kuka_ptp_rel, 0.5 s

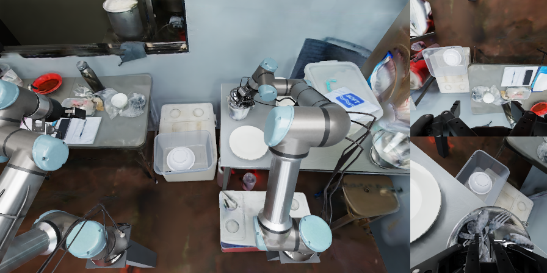R joints 86 -58 86 -122 -71 52, 700 -224 106, 9 32 -94, 81 53 26, 18. L joints 72 -125 112 -104 -81 -15, 382 461 424, 48 2 -88, 1 100 3, 88. Camera -133 -27 1054, 55 0 -84, -2 -100 -2

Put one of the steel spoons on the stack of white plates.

R: PTP_REL {A1 -0.01, A2 0.05, A3 -0.06, A4 0.01, A5 0.00, A6 -0.01}
R: GRIP(18.0)
